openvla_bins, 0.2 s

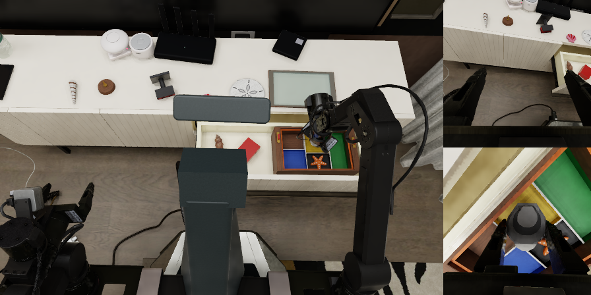R 318 -27 1036, 24 12 96, 70 66 -26, 50. L -342 89 706, 3 -71 70, 99 -8 -12, 101. Camera 1069, 1 -36 -93

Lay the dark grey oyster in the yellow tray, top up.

127 130 132 128 128 128 110 128 128 128 128 128 128 255
